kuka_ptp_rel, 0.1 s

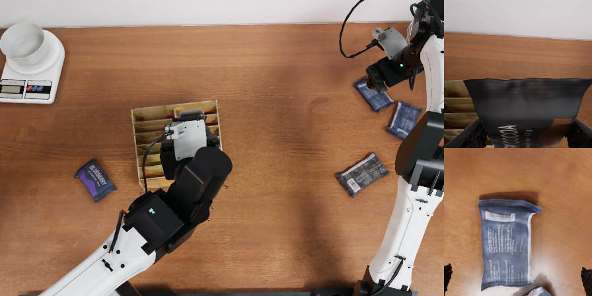R joints -14 142 133 -68 -6 -41, 524 -364 82, 25 4 -97, 44 -89 7, 87. L joints -44 66 48 -17 -42 -27, 311 99 242, 91 5 -42, 7 -100 4, 50. Camera 15 35 901, 37 1 -93, -1 -100 -2

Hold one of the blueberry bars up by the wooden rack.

R: PTP_REL {A1 -0.01, A2 0.09, A3 0.06, A4 -0.10, A5 0.00, A6 -0.02}
L: PTP_REL {A1 -0.01, A2 0.62, A3 -1.06, A4 2.41, A5 -0.33, A6 0.40}
L: GRIP(40.0)
